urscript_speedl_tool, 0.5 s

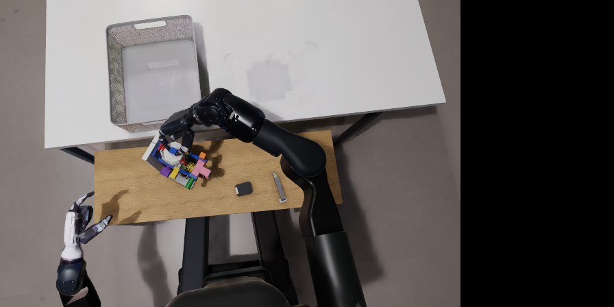R -158 868 203, -30 52 -80, -88 18 45, 19, tips -54 91 159, -59 132 171, -48 91 112, -66 101 104, -85 106 97. L -346 878 59, 83 -8 55, -54 -35 77, 66, tips -5 81 164, -6 165 170, 13 109 112, 26 107 111, 47 108 113. Camera 1061, -1 97 22, 100 1 0

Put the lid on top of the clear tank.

speedl(in_tool([-0.011, 0.009, 0.008, 0.01, 0.02, -0.01]), a=5) # right
rq_move(255) # right
set_thumb([0.000, 0.000, 0.000]) # right
set_index([0.000, 0.000, 0.000]) # right
set_middle([0.000, 0.000, 0.000]) # right
set_ring([0.000, 0.000, 0.000]) # right
set_little([0.000, 0.000, 0.000]) # right
speedl(in_tool([0.001, 0.000, 0.000, 0.00, 0.00, 0.00]), a=5) # left
rq_move(59) # left
set_thumb([0.000, 0.000, 0.000]) # left
set_index([0.000, 0.000, 0.000]) # left
set_middle([0.000, 0.000, 0.000]) # left
set_ring([0.000, 0.000, 0.000]) # left
set_little([0.000, 0.000, 0.000]) # left
